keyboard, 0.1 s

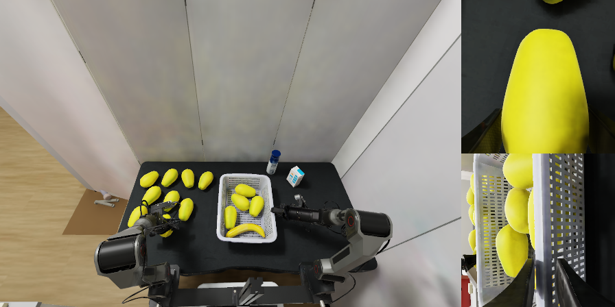R 227 873 391, -77 52 36, 55 83 -2, 14. L -278 928 325, -3 97 23, 96 -4 29, 64. Camera 977, 2 76 64, 100 -3 0

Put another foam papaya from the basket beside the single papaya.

R> x9 L> x18
